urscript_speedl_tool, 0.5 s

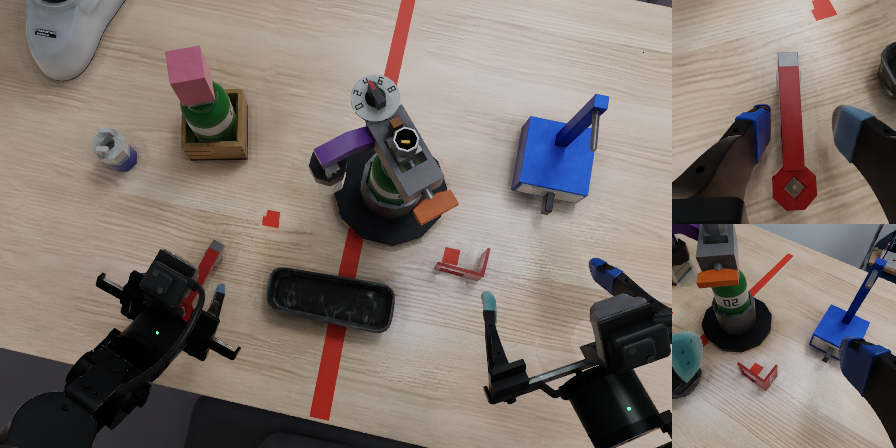R 184 616 66, -26 43 86, 95 -5 31, 92. L -153 787 91, 31 74 60, 88 0 -47, 36. Camera 821, 0 98 19, 100 0 0

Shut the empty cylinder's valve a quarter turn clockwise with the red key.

speedl(in_tool([0.000, 0.000, 0.000, 0.00, 0.00, 0.00]), a=5) # right
rq_move(0) # right
speedl(in_tool([0.043, -0.003, 0.000, 0.01, -0.90, 0.01]), a=5) # left
rq_move(156) # left
